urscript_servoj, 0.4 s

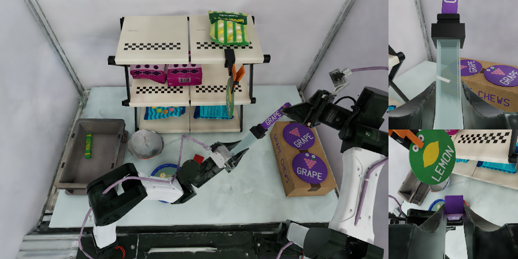R joints -24 70 85 -42 -65 10, 304 -268 392, 71 68 -18, 49 -66 -56, 20. L joints -63 107 52 75 -3 7, 261 -154 252, 49 -80 34, -83 -55 -10, 28. Camera -129 18 925, 56 -2 -83, -2 -100 1
servoj([-0.4144, 1.2225, 1.4809, -0.7365, -1.1322, 0.1752]) # right
rq_move(194) # right
servoj([-1.0954, 1.8737, 0.9037, 1.3120, -0.0550, 0.1304]) # left
rq_move(170) # left

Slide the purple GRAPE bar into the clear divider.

servoj([-0.3868, 1.3449, 1.5956, -0.9145, -1.1727, 0.0951]) # right
rq_move(255) # right
servoj([-1.0940, 1.8737, 0.9037, 1.3119, -0.0548, 0.1304]) # left
rq_move(255) # left
